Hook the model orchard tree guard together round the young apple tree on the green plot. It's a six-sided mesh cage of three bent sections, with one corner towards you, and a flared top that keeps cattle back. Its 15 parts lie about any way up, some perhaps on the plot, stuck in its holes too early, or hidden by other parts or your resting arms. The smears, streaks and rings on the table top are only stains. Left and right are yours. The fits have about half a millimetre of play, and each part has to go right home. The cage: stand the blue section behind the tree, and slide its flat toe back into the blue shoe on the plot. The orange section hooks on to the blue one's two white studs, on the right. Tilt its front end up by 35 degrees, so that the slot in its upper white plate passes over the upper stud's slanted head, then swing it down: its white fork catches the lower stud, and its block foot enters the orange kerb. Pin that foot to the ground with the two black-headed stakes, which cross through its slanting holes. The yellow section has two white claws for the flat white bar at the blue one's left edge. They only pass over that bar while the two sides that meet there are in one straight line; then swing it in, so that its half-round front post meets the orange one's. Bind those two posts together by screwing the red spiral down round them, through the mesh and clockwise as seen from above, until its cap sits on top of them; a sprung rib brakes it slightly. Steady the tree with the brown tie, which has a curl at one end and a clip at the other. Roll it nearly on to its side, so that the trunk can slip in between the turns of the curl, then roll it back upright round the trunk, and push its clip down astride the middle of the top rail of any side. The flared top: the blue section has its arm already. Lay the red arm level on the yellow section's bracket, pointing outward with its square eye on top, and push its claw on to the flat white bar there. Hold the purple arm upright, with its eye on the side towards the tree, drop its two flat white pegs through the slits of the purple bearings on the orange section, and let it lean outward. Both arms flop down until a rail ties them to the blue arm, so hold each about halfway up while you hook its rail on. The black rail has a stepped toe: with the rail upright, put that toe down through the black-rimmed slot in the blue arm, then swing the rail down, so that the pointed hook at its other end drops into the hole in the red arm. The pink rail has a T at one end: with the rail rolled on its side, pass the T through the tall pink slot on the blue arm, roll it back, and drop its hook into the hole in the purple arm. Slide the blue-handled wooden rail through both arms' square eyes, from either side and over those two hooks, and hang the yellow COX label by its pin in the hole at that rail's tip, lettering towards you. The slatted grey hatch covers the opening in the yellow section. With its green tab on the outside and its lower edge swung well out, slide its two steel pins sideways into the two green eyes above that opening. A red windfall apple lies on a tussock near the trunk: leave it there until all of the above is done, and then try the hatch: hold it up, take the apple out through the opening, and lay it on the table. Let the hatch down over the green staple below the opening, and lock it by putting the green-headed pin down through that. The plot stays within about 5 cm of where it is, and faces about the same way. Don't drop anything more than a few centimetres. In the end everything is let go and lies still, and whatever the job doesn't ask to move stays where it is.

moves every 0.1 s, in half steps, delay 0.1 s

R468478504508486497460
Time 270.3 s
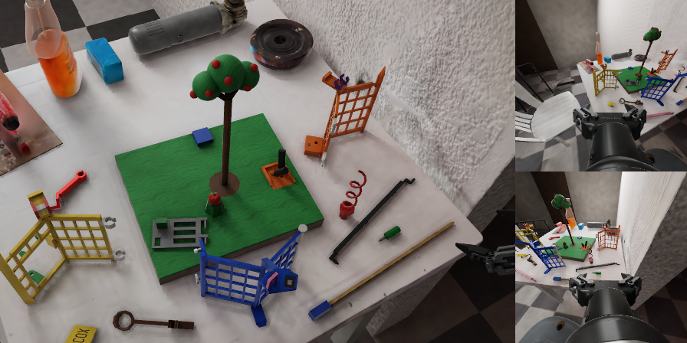C555 R599673357449560562579503561103e651627224 L444668295492559580599499511102e498618157

R438456507513474492460
R416440507517466491460
R409438505515466491460e571490574
R418448505513470492460e570490583
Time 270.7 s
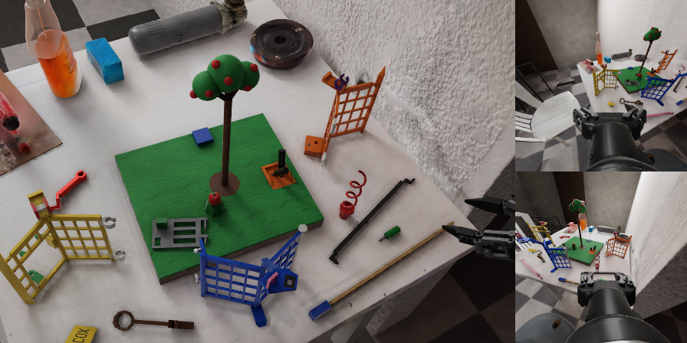C555 R586663359441558557565493575050e658628232 L444668295492559580599499511102e498618157

R425458504511472492471
R436464506507476493486
R433468512507474493500
R428472517507474493500e555490630
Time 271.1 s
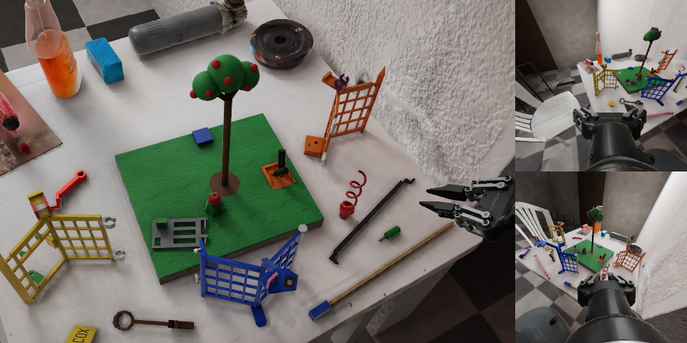C555 R570655361434558547548484586021e671626255 L444668295492559580599499511102e498618157

R434480518505476493500e551476635
R438486518500476490500
R435488520498478490500
R435488522502478489500
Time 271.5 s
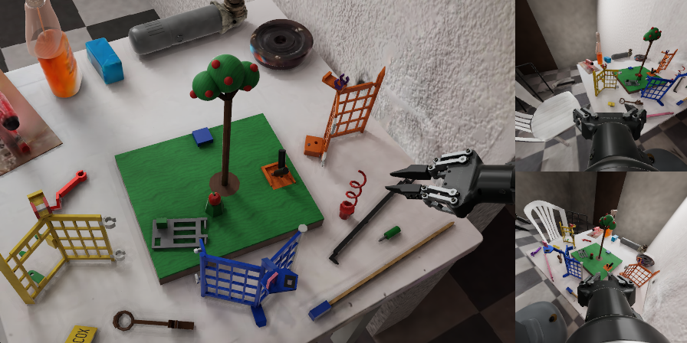C555 R558651364430561538535483592021e678618280 L444668295492559580599499511102e498618157

R435492512497478486500
R434490506493480485500e495382670
R445492508497482484500
R443490486493484485500e466402622
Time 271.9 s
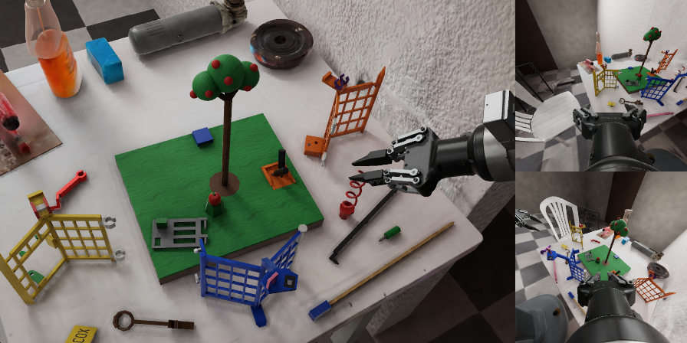C555 R544650364430567526521484597021e680601309 L444668295492559580599499511102e498618157

R441488468491486483500e453372629
R443488454488486480500e439348633
R444492441485488472500e418318641
R447496433484492466500e397294645
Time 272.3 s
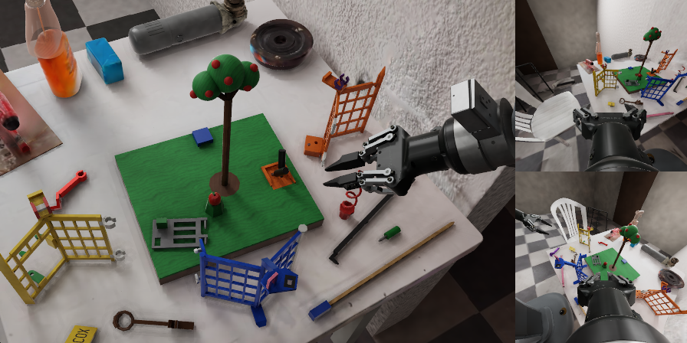C555 R531647356429569515512492599021e671589328 L444668295492559580599499511102e498618157

R455502431484494460500e376278641
R464520438487498452500e352276635
R474534448490504447500e335290622
R481540463495506450500e332320594
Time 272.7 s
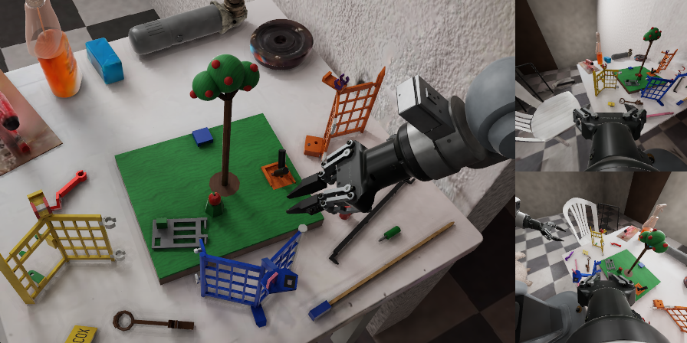C555 R521648343439579504509502600021e655573344 L444668295492559580599499511102e498618157

R472544483501506463500e345380565
R455546490500506480500
R455546486497506484500
R470530489498502490500e415464516
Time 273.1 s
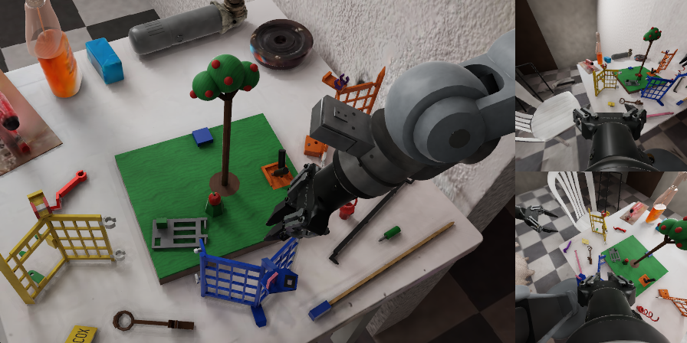C555 R514657340456590505515501599021e628553356 L444668295492559580599499511102e498618157

R472522491499502494500e423454504
R481524495501506492500
R481524495502504491500
R483520495501502494500e436468496
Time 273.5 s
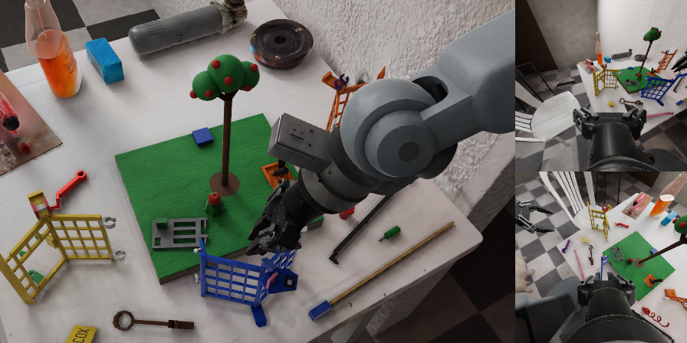C555 R509662337461592506517501599021e612547358 L444668295492559580599499511102e498618157

R483516495499502496500e439460491
R491512504501502496500
R492510501501502496500
R492508499e464478490
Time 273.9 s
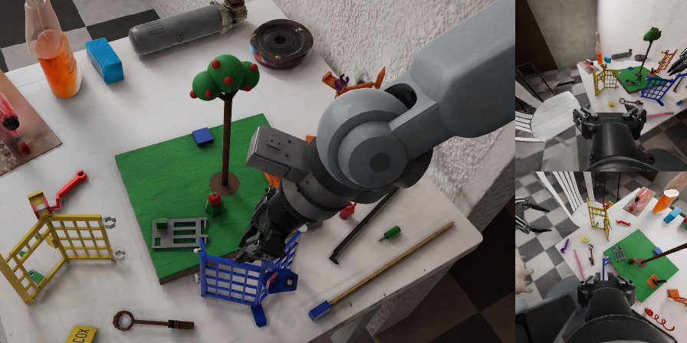C555 R507664337463593506518501598021e604543357 L444668295492559580599499511102e498618157

R491510498500502498500e463476488
R494508501501502496500
R494508501
R494504503
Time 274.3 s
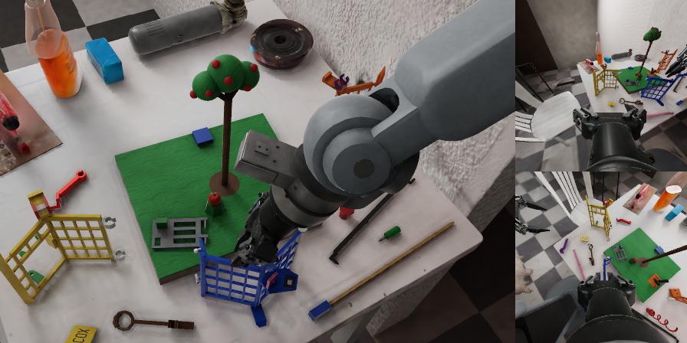C555 R505666336465594506519500598021e599541356 L444668295492559580599499511102e498618157

hold
hold
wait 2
R494518503
R487534508
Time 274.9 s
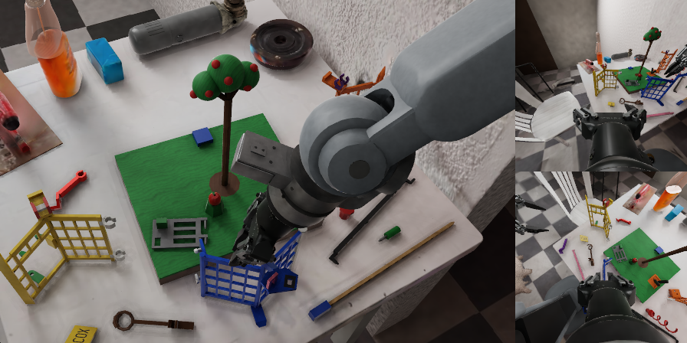C555 R504667336465593507519500598021e597541356 L444668295492559580599499511102e498618157

R493528507
R495522505
R492522501
R494526499
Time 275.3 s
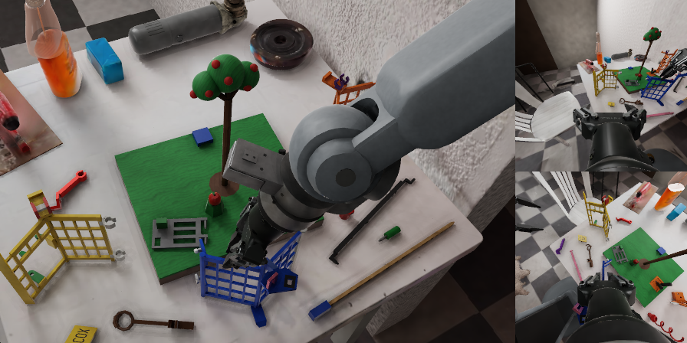C555 R503672338465593507519500598021e594545358 L444668295492559580599499511102e498618157

R494522501
R496518503
R498514502
R498512500
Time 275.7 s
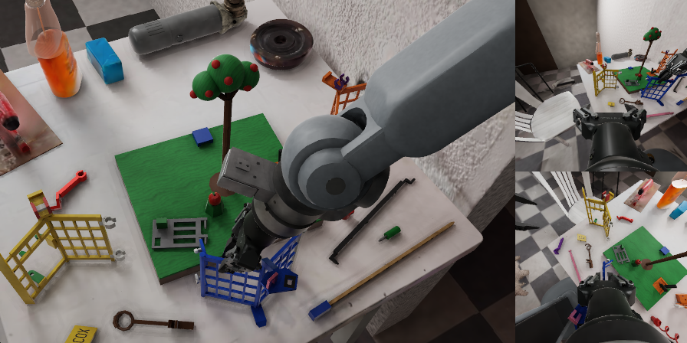C555 R501676338465593507519500598021e592548359 L444668295492559580599499511102e498618157

R496512501e499520508
R496514501e501522508
R498510500
R498506500
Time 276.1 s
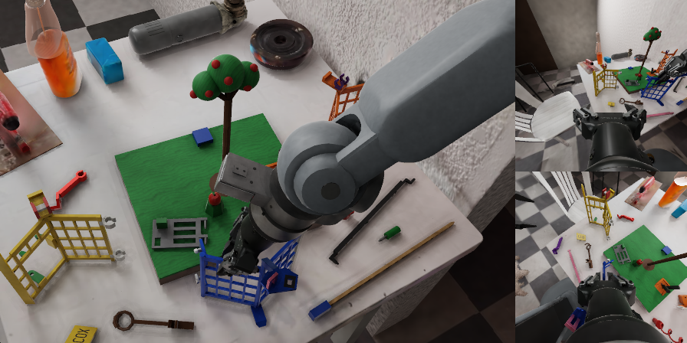C555 R501678338465594506519500598021e592551359 L444668295492559580599499511102e498618157

R498504500
R498502500500500500479
R500500502500500500479
R500500502500500500487
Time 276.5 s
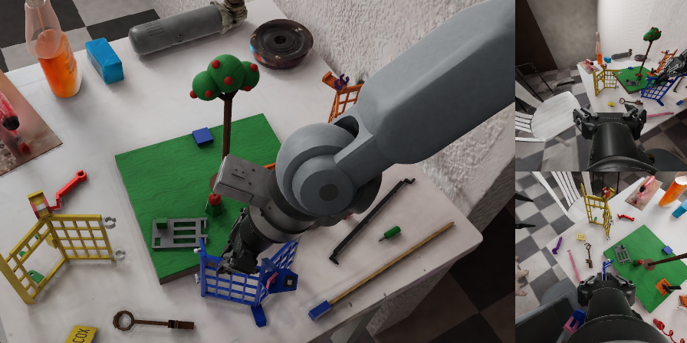C555 R501678338465594507519500598005e591551360 L444668295492559580599499511102e498618157

hold
hold
R500500500500500500495
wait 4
R500470500 L511484524497514507460
R500438500 L519466547495528515460
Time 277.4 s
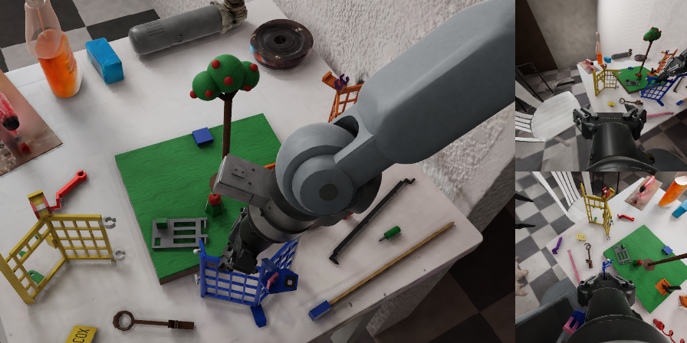C555 R501677338466594506520501598005e592550359 L445668296494560580600500508093e493618157

R490436502506488501495 L523452561497534519460
R488456502508474501495 L523456559497534519460e369472518
R494480499506482499495 L513474536498520513460e404462510
R492488503508480499495 L514476534496522513472
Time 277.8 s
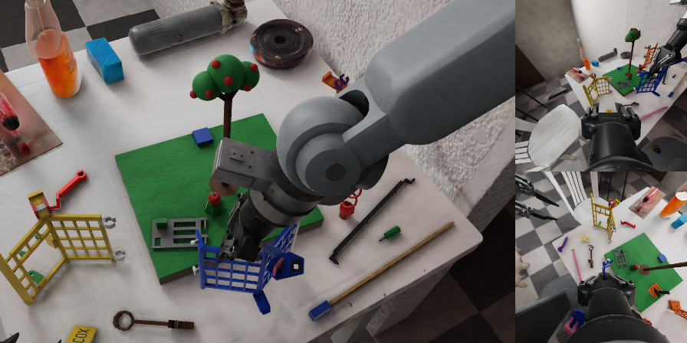C555 R500668338466594506506496600005e593543356 L450659308504562578598513485029e469615162

R490490502512468498495e476468482 L521470545495530515487
R489490504512464498495e471462477 L520462551495534517500
R489490508514464497495 L518468543495532517500e385442550
R492492510513466495495 L516472542495532517500e392430553
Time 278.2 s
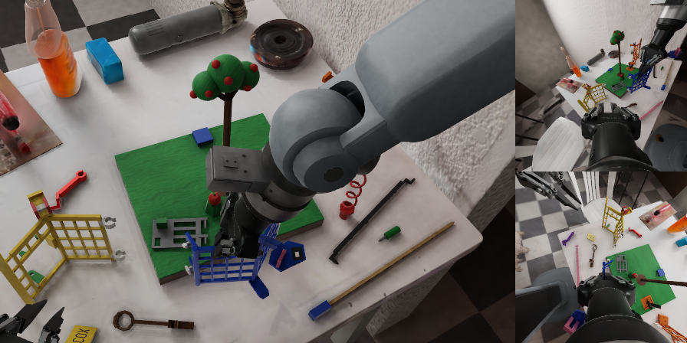C555 R498667338466594505480488597005e589538354 L454652317515566574589523462021e449607171

R491492506513464495495 L516476540495534519500
R489492506513464495495e473468476 L516476540495534517500
R491492506514464497495e473468475 L514474540495532517500
R489490508514464497495 L512474541495532517500
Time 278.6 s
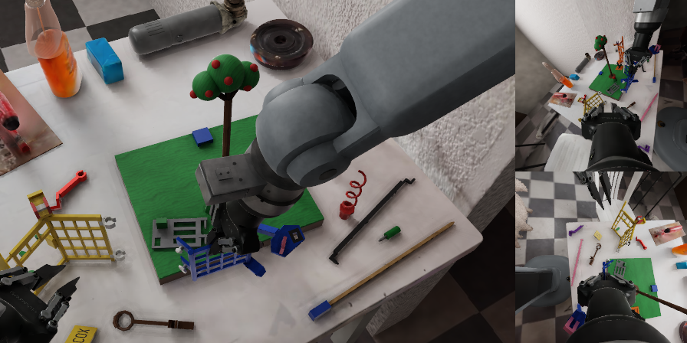C555 R496666338467594504454480587005e584534350 L459648325524571566574531440021e431594184

R491492508511464496495 L514474540495534519500e435434579
R487490508514464497495 L510474541495534519500e442432582
R489490508514464497495 L513478536493532518500
R491492504513464495495e496502501 L507480537493532518500
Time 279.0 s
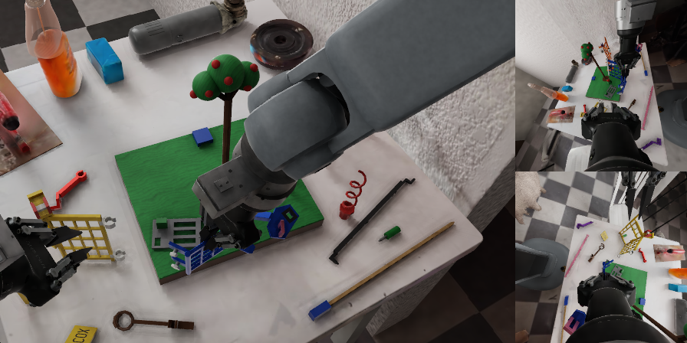C555 R494665338468595503435476572005e581531347 L462643331529576558555536425021e421584199

R489492508513464495495e503510508 L507478539495532517500
R486492501510464498495 L503478540495532517500
R486490501510464498495 L505480538495532517500
R491490504512464498495e501510508 L503478538495532517500
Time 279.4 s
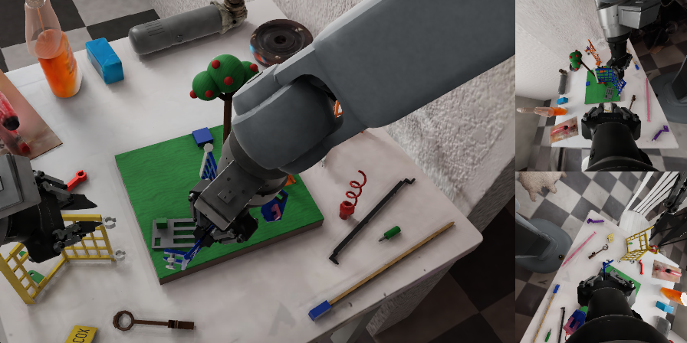C555 R492664339470595503417472549005e580531347 L465640338533582547530538413021e416572216

R489490508514464497495e509520517 L505480538493532518500
R486492501510466498495 L503480540493532520500
R486492499512464498495 L503480538495532519500
R489492504514464497495e504516511 L505484538495532517500
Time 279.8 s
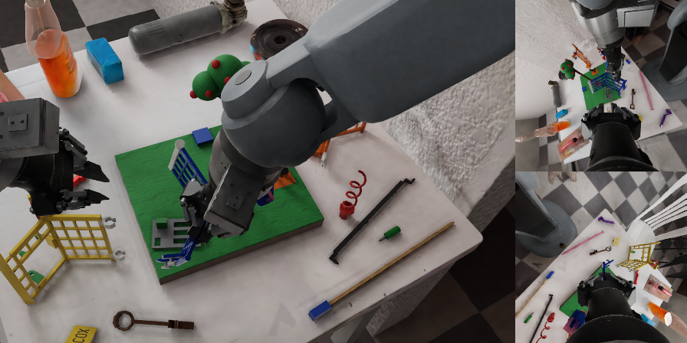C555 R490662339471596504407471523005e580533348 L467636345532588535503536407021e415562233

R491492506513464495495e512530522 L507490537493530518500
R489494498504482499495 L502496524496516511500
R487492498504482499495 L502498520498516509500
R492494501506478499495e509522517 L504502520496520511500
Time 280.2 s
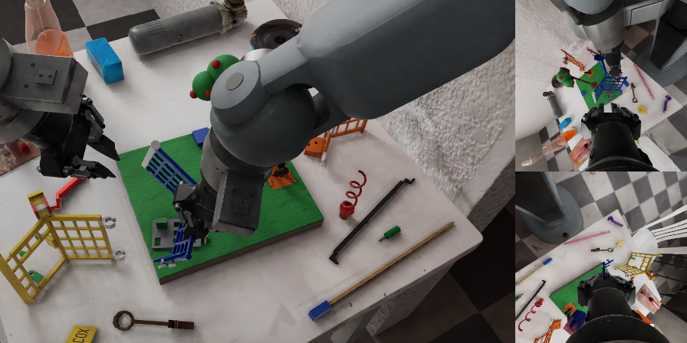C555 R489662340472596505404472502005e580536350 L469635350529592527484532407021e417555246

R492492503508478499495e514530522 L506500523496520511500
R493496497502488502495 L501500514497510507500
R491496498502490502495 L500500512497508505500
R494496499504488499495e509524515 L502500512497510507500
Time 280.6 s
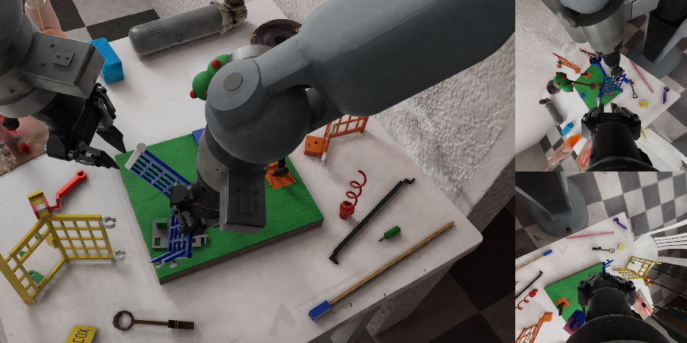C555 R488661340472596505404473490005e582540353 L470635353526594521473528408021e419552253

R494496499504488499495e512532518 L505498513499510506500
R493494495502490500495 L502500512499510504500
R494494499502488500495 L502500510497510505500e515478526
R492494501504488499495e508522511 L502500512497510507500e517476527
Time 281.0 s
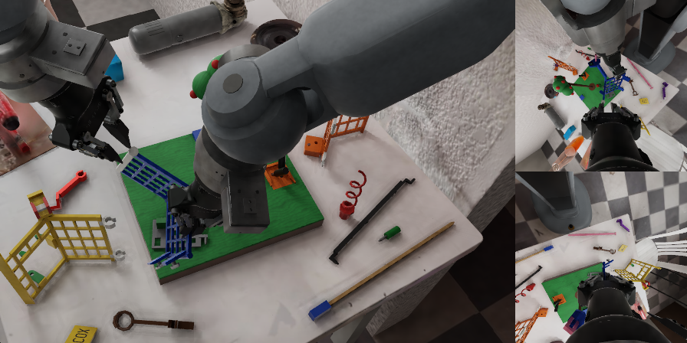C555 R488661340473596505405475481005e583543355 L471635355524595518464526410021e421549257

R494494503504494501495e513530516 L502496510499506504500
R495498495 L499500504
R499498496
hold
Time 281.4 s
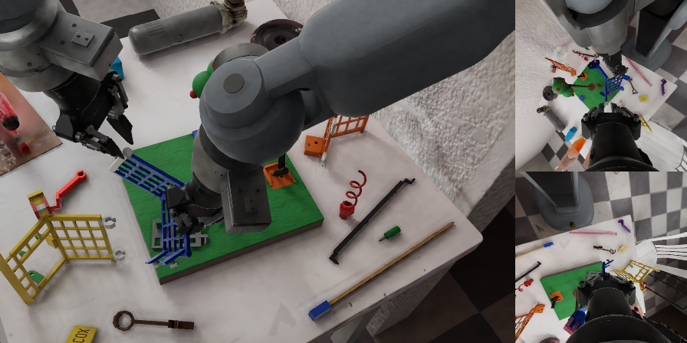C555 R487661340473596506406475478005e584546356 L471635356523596517462525411021e423547260

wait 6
L501518506502500502500
L504532509
L505528503
L505520503
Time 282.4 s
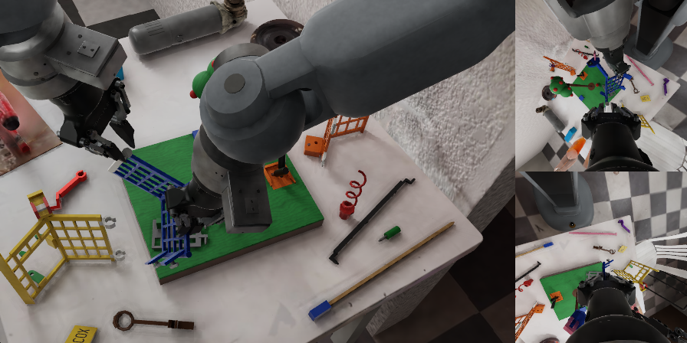C555 R487660340473596506406475478005e584546357 L471639357522596517462525411021e423548262

L505520507
L505522503
L505516503
L505512503
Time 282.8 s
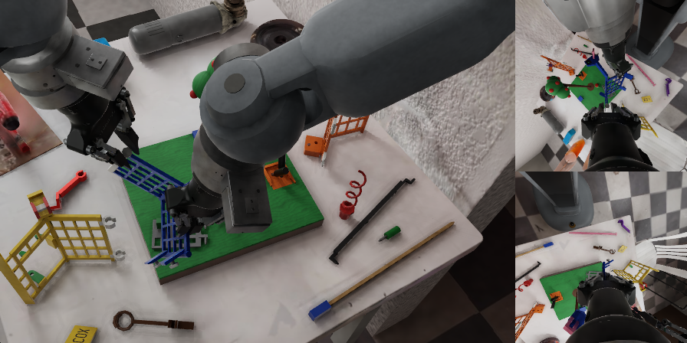C555 R487660340473596506406475478005e584546357 L472643358522596517462525411021e423549263

L505512503
L503514504
L503512504
L502508502
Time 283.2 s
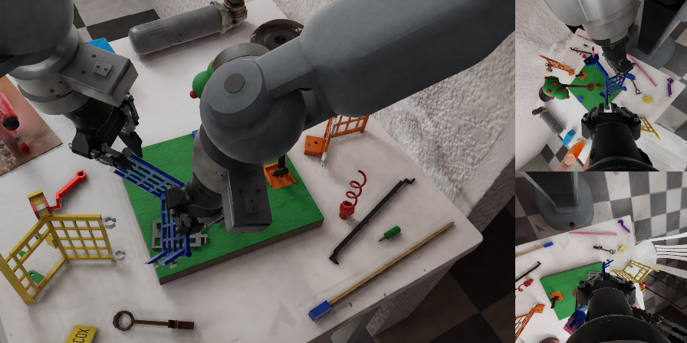C555 R487660340473596506406475478005e584546357 L473645358522596517461525411021e423550264

L500504502
L500504502
L502504502500500502479
L502502502500500502479
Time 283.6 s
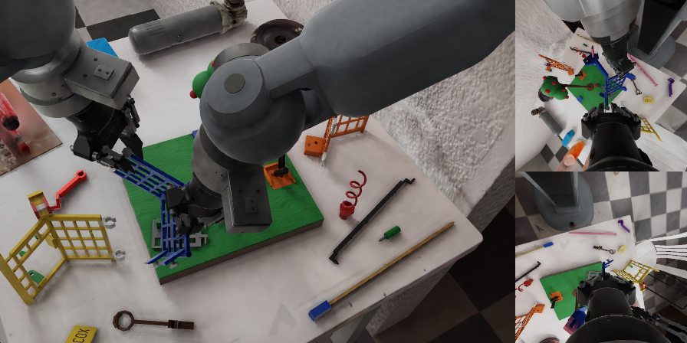C555 R487660340473596506406475478005e584546357 L473646358522596518462525411013e423550264

L502500500500502500488
L500500500500502500488
L500500500500500500488
hold
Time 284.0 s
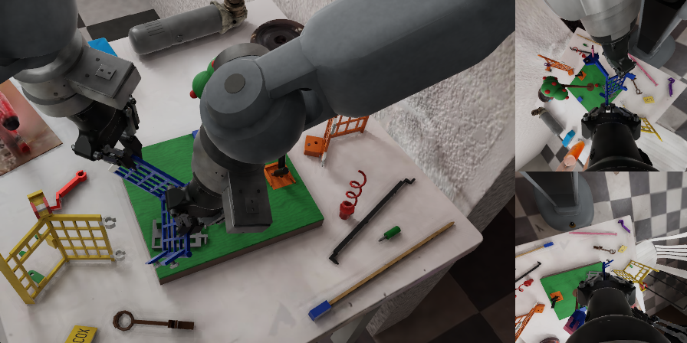C555 R487660340473596506406475478005e584546357 L473646359522596517461525411013e423550265

hold
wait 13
L500500500500500500514
L500500500500500500510
L500500500500500500508
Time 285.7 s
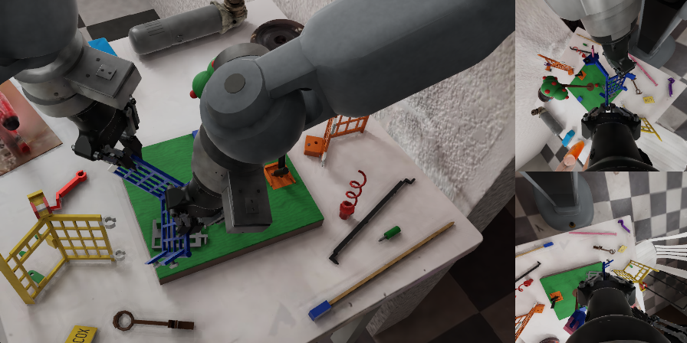C555 R487660340472596506406474478005e584546357 L473646358522596517461525411022e423550265

hold
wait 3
L504502499
L508504499
L511506496
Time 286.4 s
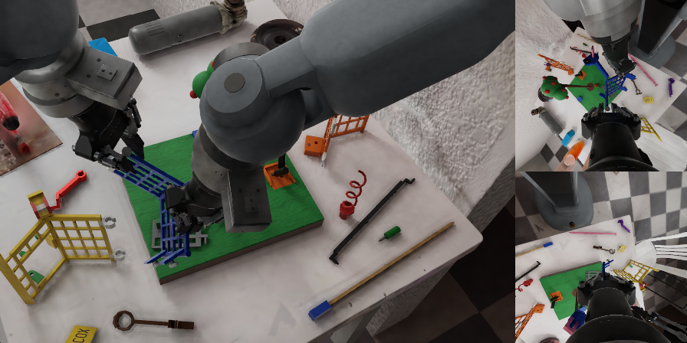C555 R487660340473596506406475478005e584546357 L474646358522596518462525411022e423550265

L511506496
L511506496
L512506498
L508504499500502500478
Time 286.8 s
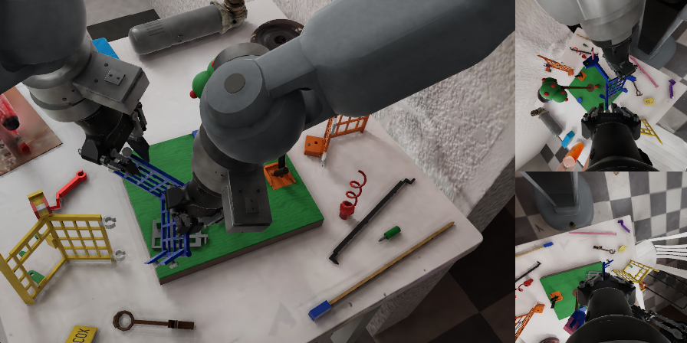C555 R487660340473596506406475478005e584546357 L475647358522596518462525411022e423550265

L504502499500502500478
L502502500500502500487
L502502500500500500488
L502502500500500500488
L502502500500500500488
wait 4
L502500498500500500514
L502500498500500500510
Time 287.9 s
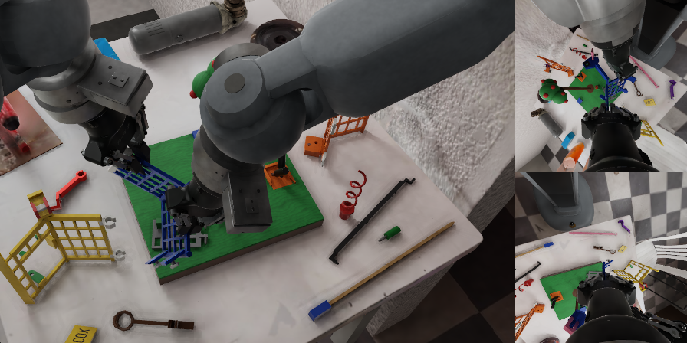C555 R487660340473596506406475478005e584546357 L476648358522596518462525411013e423550265

L500500498500502500508
hold
hold
hold
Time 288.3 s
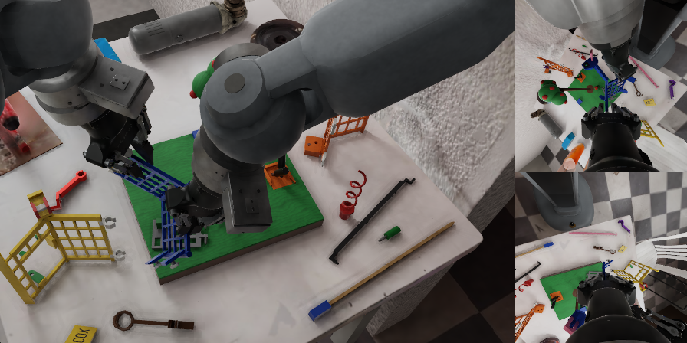C555 R487660340473596506406475478005e584546357 L476648357522596517461525411022e423550265

hold
L502500500
L506502499
L508504499
L512506498
L513506495
L511504496
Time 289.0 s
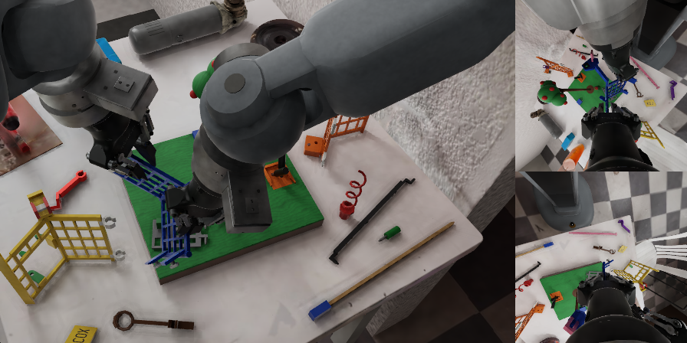C555 R487660340473596506406475478005e584546357 L478649357522596518461525411022e424550266

L508502499500500500478
L504502499500500500478
L504500499500500500487
hold
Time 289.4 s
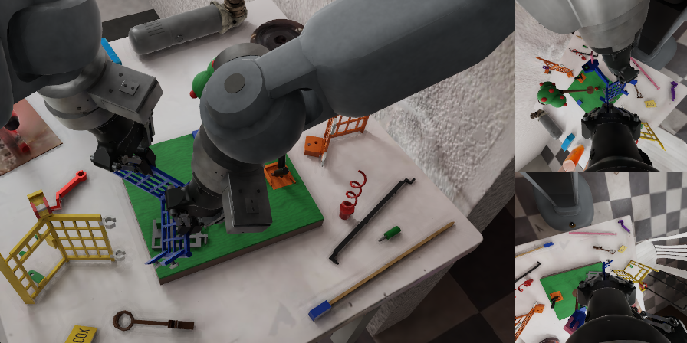C555 R487660340473596506406475478005e584546357 L478649357522596518461525411005e424550266

hold
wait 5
R500500500500500500514
R500500500500500500512
R500500500500500500510
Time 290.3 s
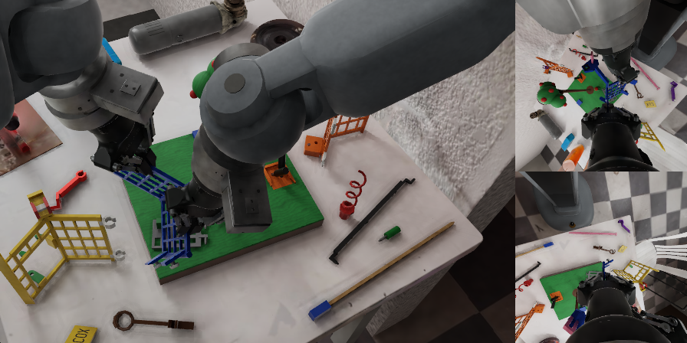C555 R487660340473596506406474478014e584546357 L479649357522596517461525411005e424550266

hold
hold
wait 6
R508478499
R514454497
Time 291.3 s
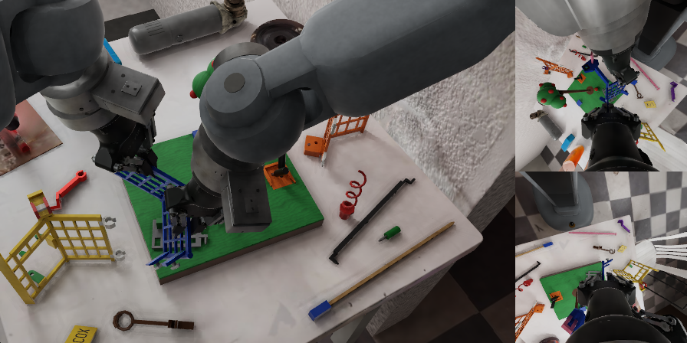C555 R488659340473596506406475478016e586546357 L479649357522596517461525411005e424550266

R515438495e542492505
R515436493e542500506
R507464493 L484498525501494492496
R501488496 L471496552499486484496
